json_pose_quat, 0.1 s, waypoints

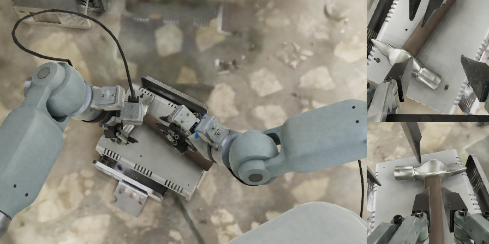R 406 -28 180, 64 39 -67, 48 -88 -5, 16. L 415 30 187, -22 -34 -91, -87 48 3, 57. Camera 115 61 1434, 21 -10 -97, -45 -89 0
{"right": {"position": [0.406, -0.028, 0.180], "rotation": [0.122, -0.887, -0.217, -0.390], "gripper": 0.016}, "left": {"position": [0.415, 0.030, 0.187], "rotation": [0.184, 0.499, -0.842, 0.093], "gripper": 0.057}}

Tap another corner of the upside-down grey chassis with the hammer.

{"right": {"position": [0.404, -0.085, 0.174], "rotation": [0.137, -0.883, -0.228, -0.386], "gripper": 0.000}, "left": {"position": [0.415, 0.004, 0.195], "rotation": [0.114, 0.415, -0.902, 0.046], "gripper": 0.058}}
